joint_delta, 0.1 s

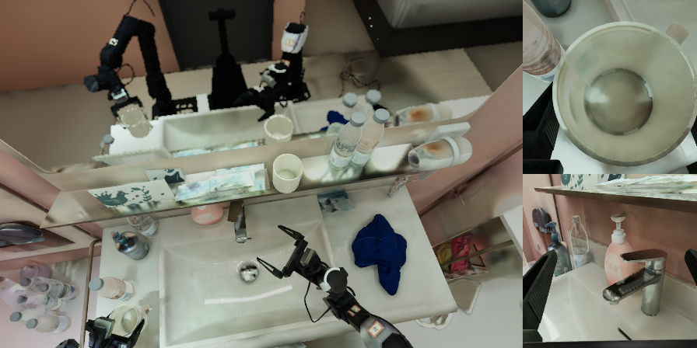R joints 29 105 -60 -58 21 6, 402 -30 292, 61 77 18, 79 -62 -1, 101. L joints 37 77 -61 38 -40 45, 269 396 174, 72 -27 -64, -35 -94 0, 82. Camera 207 24 1101, 45 -6 -89, -12 -99 0

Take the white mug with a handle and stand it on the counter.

R486485476535456486501 L571505538464497498459
